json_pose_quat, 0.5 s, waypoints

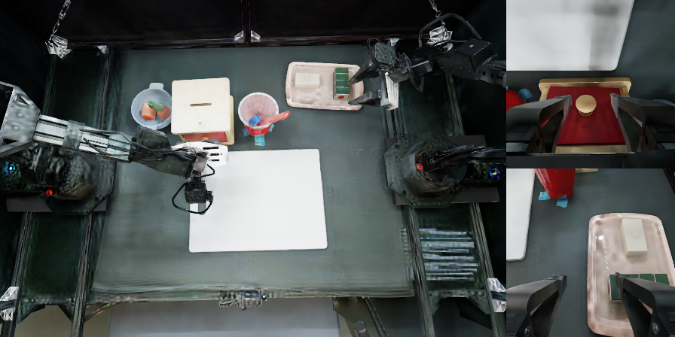R 197 -275 103, 5 71 -70, 100 -8 -1, 50. L 65 122 62, 42 4 -91, -3 100 2, 46. Camera -185 -16 793, 25 1 -97, -2 -100 -1
{"right": {"position": [0.197, -0.275, 0.103], "rotation": [0.264, -0.681, -0.624, -0.279], "gripper": 0.050}, "left": {"position": [0.065, 0.122, 0.062], "rotation": [0.215, -0.014, 0.976, 0.016], "gripper": 0.046}}

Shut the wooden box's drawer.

{"right": {"rotation": [0.264, -0.680, -0.624, -0.279]}, "left": {"position": [0.044, 0.170, 0.099], "rotation": [0.213, -0.016, 0.977, 0.006]}}
